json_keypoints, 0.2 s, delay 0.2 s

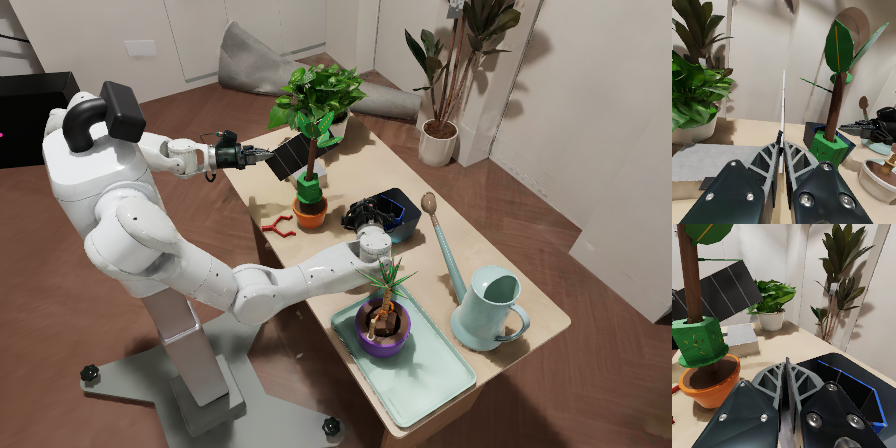R 582 -55 153, 38 89 -25, 92 -40 0, 0. L 402 220 205, 96 -25 -12, -22 -95 22, 3. Camera 83 -829 1082, 31 59 -74, 89 -46 0
{"right": {"points": [536.3, -161.4, 182.5, 573.1, -50.7, 153.0, 591.5, -58.6, 152.9]}, "left": {"points": [286.9, 250.4, 219.1, 399.6, 209.4, 207.2, 404.6, 231.0, 202.1]}}

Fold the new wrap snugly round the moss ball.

{"right": {"points": [536.1, -161.2, 182.3, 573.0, -50.4, 152.9, 591.4, -58.4, 152.8]}, "left": {"points": [323.0, 264.6, 239.3, 431.6, 220.2, 212.1, 437.2, 239.3, 210.5]}}
